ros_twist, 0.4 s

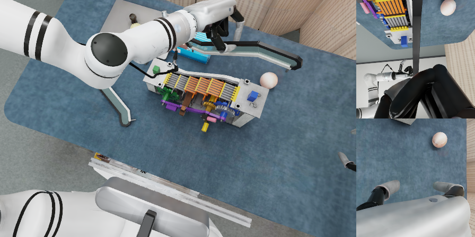R 349 -407 219, 44 40 -81, 88 -1 47, 55, tips 2 90 132, -7 137 148, -14 81 85, -30 80 74, -46 82 66. L 448 -39 338, -13 -84 -53, 98 -18 4, 8, tips 6 100 114, 27 109 140, 22 86 74, 40 82 70, 57 84 62. Camera 138 -5 751, 24 8 -97, 33 -94 1

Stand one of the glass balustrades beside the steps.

right_twist: {linear: {x: 0.000, y: 0.000, z: 0.000}, angular: {x: 0.00, y: 0.00, z: 0.00}}
right_gripper: {position: 0.061}
right_thumb: {thumb_x: 0.000, thumb_y: 0.000, thumb_z: 0.000}
right_index: {index_x: 0.000, index_y: 0.000, index_z: 0.000}
right_middle: {middle_x: 0.000, middle_y: 0.000, middle_z: 0.000}
right_ring: {ring_x: 0.000, ring_y: 0.000, ring_z: 0.000}
right_little: {little_x: 0.000, little_y: 0.000, little_z: 0.000}
left_twist: {linear: {x: 0.001, y: 0.106, z: -0.075}, angular: {x: 0.31, y: 0.06, z: 0.20}}
left_gripper: {position: 0.000}
left_thumb: {thumb_x: 0.000, thumb_y: 0.000, thumb_z: 0.000}
left_index: {index_x: 0.000, index_y: 0.000, index_z: 0.000}
left_middle: {middle_x: 0.000, middle_y: 0.000, middle_z: 0.000}
left_ring: {ring_x: 0.000, ring_y: 0.000, ring_z: 0.000}
left_little: {little_x: 0.000, little_y: 0.000, little_z: 0.000}
